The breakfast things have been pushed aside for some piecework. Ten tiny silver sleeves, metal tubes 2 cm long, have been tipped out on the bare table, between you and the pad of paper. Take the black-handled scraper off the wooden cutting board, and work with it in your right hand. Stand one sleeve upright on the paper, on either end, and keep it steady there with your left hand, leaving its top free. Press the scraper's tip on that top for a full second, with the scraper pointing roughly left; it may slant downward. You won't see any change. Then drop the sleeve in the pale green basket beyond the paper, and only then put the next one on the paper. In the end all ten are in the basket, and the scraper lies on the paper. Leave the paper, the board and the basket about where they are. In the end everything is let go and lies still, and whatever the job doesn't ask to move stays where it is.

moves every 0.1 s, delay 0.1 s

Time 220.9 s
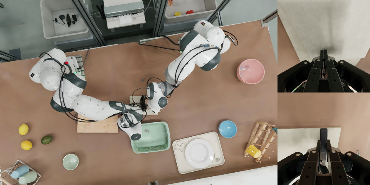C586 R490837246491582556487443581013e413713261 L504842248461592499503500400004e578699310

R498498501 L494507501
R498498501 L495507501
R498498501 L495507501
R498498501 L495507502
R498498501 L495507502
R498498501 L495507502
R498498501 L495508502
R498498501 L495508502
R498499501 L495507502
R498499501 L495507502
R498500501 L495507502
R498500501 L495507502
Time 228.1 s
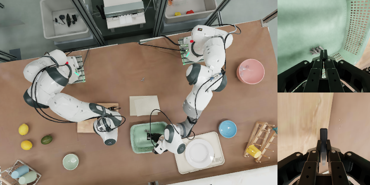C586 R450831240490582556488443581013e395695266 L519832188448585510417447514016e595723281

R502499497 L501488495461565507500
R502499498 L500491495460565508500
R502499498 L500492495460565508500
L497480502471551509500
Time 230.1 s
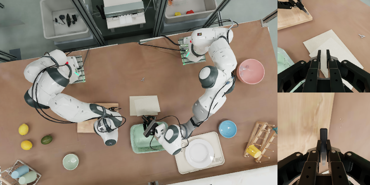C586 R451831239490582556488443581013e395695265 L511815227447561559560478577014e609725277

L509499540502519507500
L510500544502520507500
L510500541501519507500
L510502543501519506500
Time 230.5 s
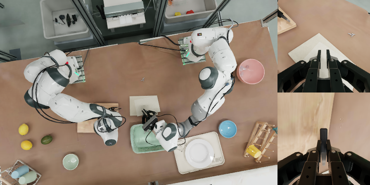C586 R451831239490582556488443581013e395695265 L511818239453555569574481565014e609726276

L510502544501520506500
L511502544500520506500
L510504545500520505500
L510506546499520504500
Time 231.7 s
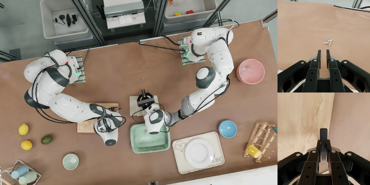C586 R451831239490582556488443581013e395695265 L511828277485549586598494521014e604729277

L508506530497515503500
L507507527497514502500
L507508522497513502500
L507508519497512503500
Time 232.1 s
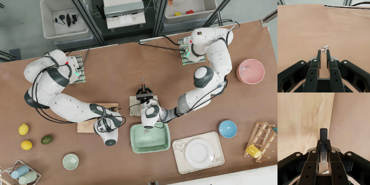C586 R451831239490582556488443581013e395695265 L512832287495549587600497508014e601730277

L506508517497511502500
L506506514497509502500e495498502
L505504508497507502500
L506504502497506501500
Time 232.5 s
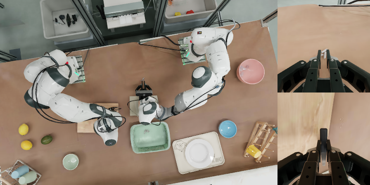C586 R451831239490582556488443581013e395695265 L511834293499548588600499501014e599731277

L507506498497504500500
L508508496497504500500
L507509495497503500500
L506510495497503500500
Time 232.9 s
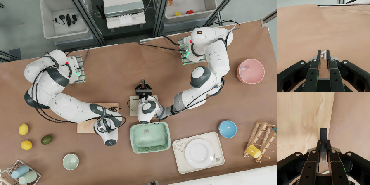C586 R451831239490582556488443581013e395695265 L512836294501548588600500499014e598732277

L505509495497503500500
L504506495497504500500
L504503494497504500500
L503500493497504500500
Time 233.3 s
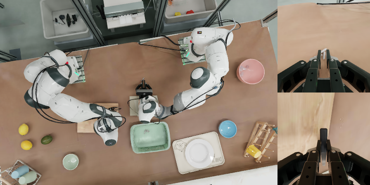C586 R451831239490582556488443581013e395695265 L512838295500547588600500499014e598733276

L503499492496503500500
L504499491496503500500
L504499491496503500500
L503498493497503500500
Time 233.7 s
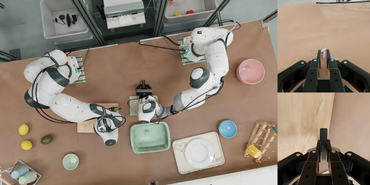C586 R451831239490582556488443581013e395695265 L512839294501548588600500499014e598733276

L502497496
L502496499
L502496501
L503497501
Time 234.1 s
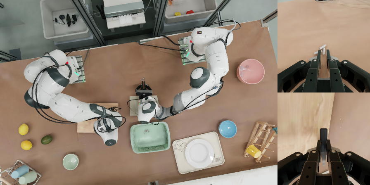C586 R451831239490582556488443581013e395695265 L512839293502550586600501497014e598733276

L503498501
L502498500
hold
hold
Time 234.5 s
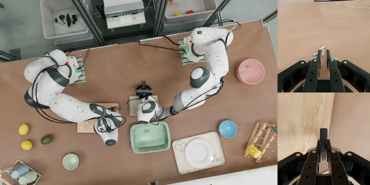C586 R451831239490582556488443581013e395695265 L513839293503550587600500496014e598733276

hold
L501502504
L502504507
L502505509
L502507511
L502509511
L501509509
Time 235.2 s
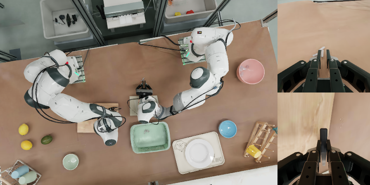C586 R451831239490582556488443581013e395695265 L514839294504549587600500495014e598733276

L500510507
L499511505
L499512504
L499512504
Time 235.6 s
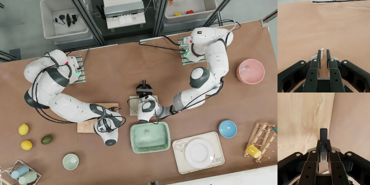C586 R451831239490582556488443581013e395695265 L514839295505549587600500495014e598733276

L499512504
L498511504
L498510504
L497510504
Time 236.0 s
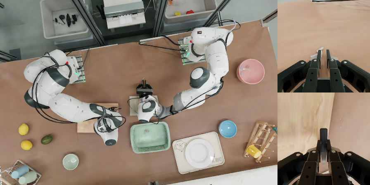C586 R451831239490582556488443581013e395695265 L514840295504549587600500495014e598733276

L498508504
L499506503
L499503502
L499503501
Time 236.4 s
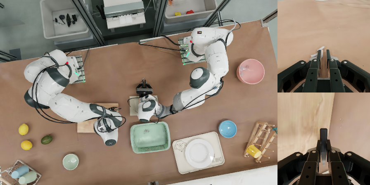C586 R451831239490582556488443581013e395695265 L514842296503550587600500496014e598734276

L499502501
L499500501
L500497500
L499496500
L498495498
L498496497
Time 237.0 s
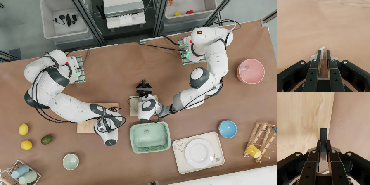C586 R451831239490582556488443581013e395695265 L513842297503550587600500496014e598734276

L498497497
L498498497
L499499497
L499499497
L499499497
L499499497
L499499497
L499499497
L499499497
L499499497
L499499497
L499499499
L499499501
L499499503
L499499504
L499499506
L500499508
L500499508
L500499507
L500499506
L500499506
L500499506
L500499506
L500499506
L500499506
L500499506
L500498507
L500498507
L500497507
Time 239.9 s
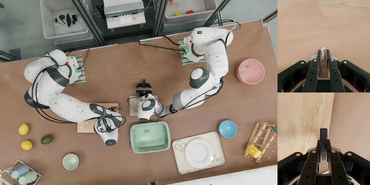C586 R451831239490582556488443581013e395695265 L513842297503550587600500496014e598734276

L500497507
L501497504
L501497501
L501497500
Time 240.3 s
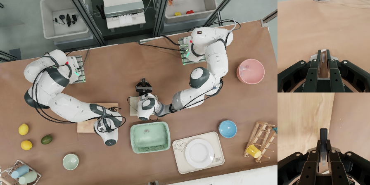C586 R451831239490582556488443581013e395695265 L513842299504549587600500496014e598734276

L501497500
L501497500
L501497500
L501497499
L501497498
L501497497
L501497496
L501497495
L501497495
L501497495
L501497495
L501497495
L501497495
L501497495
L501497496
L501497497
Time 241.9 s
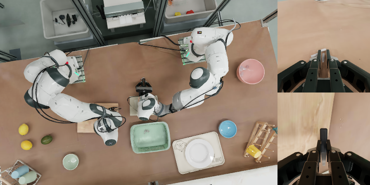C586 R451831239490582556488443581013e395695265 L513842298503550587600501496014e598733276

L501497499
L500497501
L500497502
L500498502
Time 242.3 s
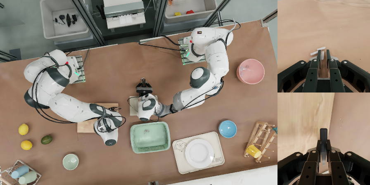C586 R451831239490582556488443581013e395695265 L513842297503550586600500497014e598733276

L500498502
L500498502
L500498502
L500498502
L500498502
L500498502
L499499502
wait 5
L499501500
L499504500
L500504500
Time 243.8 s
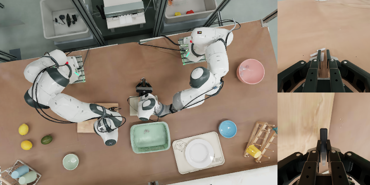C586 R451831239490582556488443581013e395695265 L513842298504550587600500496014e598733277

L500504500
L500504500
L500504500
L500504500
L500504500
L499504500
L499503500
L498503500
L498502500500500500486
L498502500500500500486
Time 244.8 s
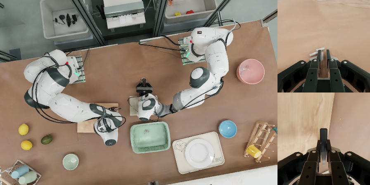C586 R451831239490582556488443581013e395695265 L514842298504550587600499496013e598733277

L498502500500500500488
L498502499
L498502499
L498502498
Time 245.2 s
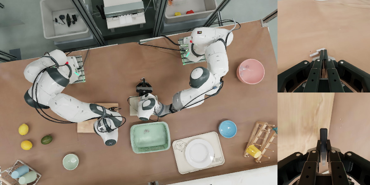C586 R450831239490582556488443581013e395695265 L513842298504550587600499496004e598732277

L498502498
L498502498
L499502498
L499502498
L499502498
L499502498
L499502498
L499502498
L499502498
L499502498
L499502498
L499502498
L498494499497496500497
L498486499494493500497
L497480496489487499497
L501474495485482497497
L506472488486479495497
L511473482488477493497
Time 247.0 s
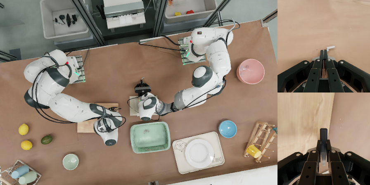C586 R450831239490582556488443581013e395695265 L507840295489558581599500513004e601727278

L511478476490475492497
L507482473491474492497
L503484473493474492497
L501485473494474492497
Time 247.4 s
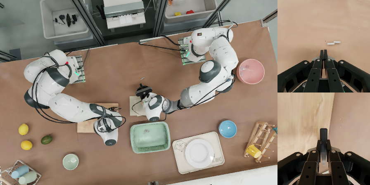C586 R451831239490582556488443581013e395695265 L506836286475564572593496536004e606717281

L500485473494474492497
L500485473495474492497
L500484473495474492497
L501484472495473491497
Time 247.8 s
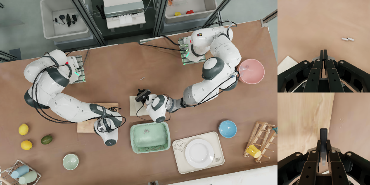C586 R450831239490582556488443581013e395695265 L502833274459570559577492563004e609712284

L501484472496473491497
L502484472496474491497
L503485471496474490497
L502486470497474490497
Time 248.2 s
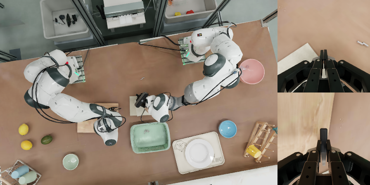C586 R450831239490582556488443581013e395695265 L498831264450573546558489581004e608708287

L501487470497474490497
L501488470497474490497
L500487470497473490497
L500486469498473490497
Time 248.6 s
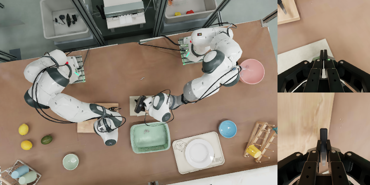C586 R450831239490582556488443581013e395695265 L495829252445578529529485595004e605705290

L502487479511462487497
L505489488524452485497
L506490495532443484497
L507490498536440484497
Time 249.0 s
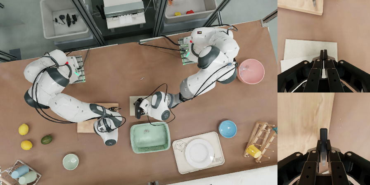C586 R450831239490582556488443581013e395695265 L494828247445581520489469595004e600702294

L507489500539439484497
L507488501540439485497
L506488501540438486497
L506488501540438486497
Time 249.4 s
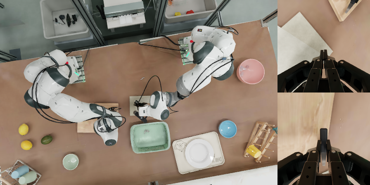C586 R450831239490582556488443581013e395695265 L494828246446582518427444539004e593700298

L506489502540438486497
L506488502540438486497
L505488502540437486497
L505488502541437487497
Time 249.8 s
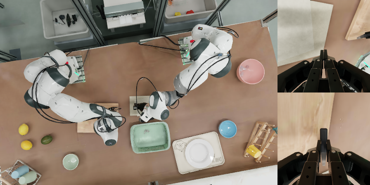C586 R450831239490582556488443581013e395695265 L494829246447583518419456462004e590699302

L505488502541437487497
L506488502541437487497
L509492502527449489497
L512495502514461489497
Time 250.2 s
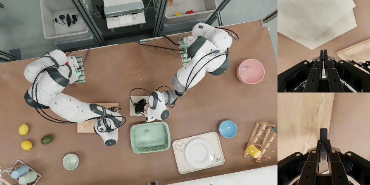C586 R450831239490582556488443581013e395695265 L495829246448584517459493409004e586698304

L515499503504469489497
L519501505500472488497
R515500502 L520502507499477489497
R530501505 L521502506499481490497
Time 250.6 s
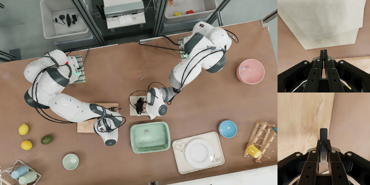C586 R451831239490582556488443581013e395695265 L495831245453588507485500401004e583698308

R542502506 L521502504499484491497
R553505506 L520504502499490493497
R558510506 L518507502499495495497
R550513503502502501490 L515506502498498497497
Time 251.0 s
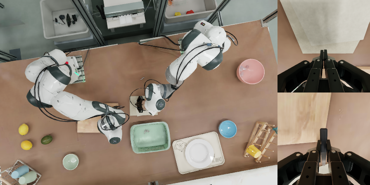C586 R461829242489583554485445582013e399696266 L497835247458591500502501400004e580697311

R546517502503502501490 L514506501498499497497
R540518501503503501490 L512506501
R537516500504503501490 L511505502
R530513500503503502490 L509504502
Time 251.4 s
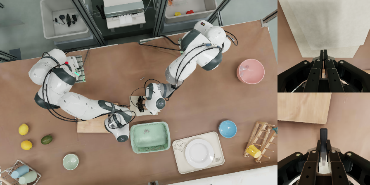C586 R470832243489584554485445582013e403701265 L499837247460591500503501400004e579698311

R523509500503503502490 L509504502
R517507500503503502490 L509505503
R513505500503503501490 L509505503
R511504499503503501490 L508505503
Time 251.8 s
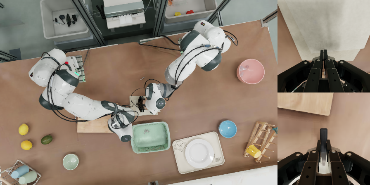C586 R473834243489583554485445582013e406703264 L500839247460592499503501400004e578699310

R510504500503503501490 L508505503
R510505500503503501490 L508504503
R510505499502503501490 L508503502
R508505499 L508502502
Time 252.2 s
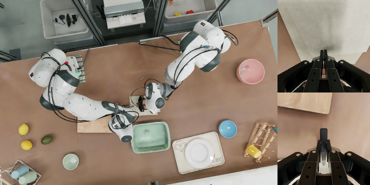C586 R474834243489583555486444581013e406704263 L500841248461592499503501400004e578700309

R505503499 L508501501
L508501501
R499498499 L509502502
R498497500 L509504502
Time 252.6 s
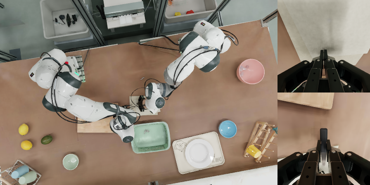C586 R476836243490582557488442581013e407707262 L500842248461592499504501400004e578700309

R498497500 L509505502
R499497501 L510506502
R499497502 L510506502
R498497501 L510506502
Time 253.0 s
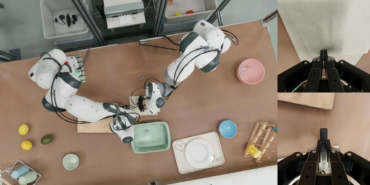C586 R476835242490582557488442581013e407707261 L500842248461592499504500400004e578700309

R498498501 L510506502
R498498501 L510506502
R498498501 L510506502
R497499501 L510506502
R497499501 L510506502
